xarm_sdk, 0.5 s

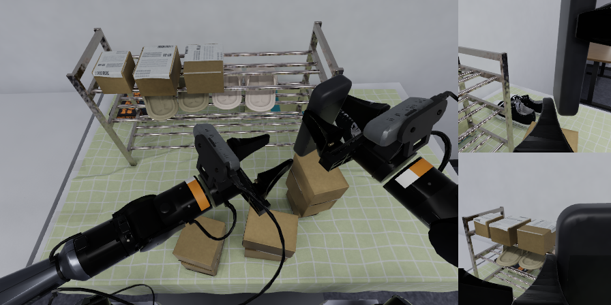R 268 -134 477, 85 53 1, 53 -85 -1, 62. L 229 -55 414, 52 -85 0, -85 -52 -1, 54. Camera -5 7 749, 58 3 -82, 0 -100 -3
right.set_servo_cartesian([267.7, -134.2, 476.9, -55.2, -89.4, -92.6])
right.set_gripper_position(528)
left.set_servo_cartesian([229.2, -55.4, 413.9, -65.9, -89.6, -172.5])
left.set_gripper_position(456)

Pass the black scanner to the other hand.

right.set_servo_cartesian([267.7, -134.2, 476.9, -52.3, -89.3, -95.5])
right.set_gripper_position(176)
left.set_servo_cartesian([255.2, -98.4, 408.5, -230.5, -89.4, -7.4])
left.set_gripper_position(451)
